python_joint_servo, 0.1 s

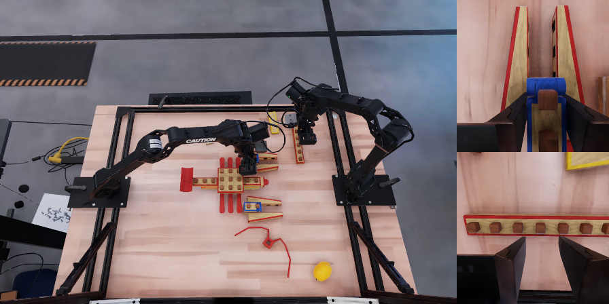R joints -51 97 64 -57 0 -51, 225 -281 72, -1 0 -100, 100 1 -1, 32. L joints 14 142 124 -53 6 13, 119 -81 47, -1 -34 -94, -100 0 1, 31. Camera -301 15 1024, 42 0 -91, -1 -100 0
right.servo_j([-0.888, 1.697, 1.124, -1.001, -0.008, -0.898])
right.gripper.move(0.032)
left.servo_j([0.246, 2.481, 2.171, -0.925, 0.102, 0.223])
left.gripper.move(0.031)

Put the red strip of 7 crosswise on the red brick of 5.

right.gripper.move(0.031)
left.servo_j([0.245, 2.477, 2.162, -0.916, 0.095, 0.224])
left.gripper.move(0.049)
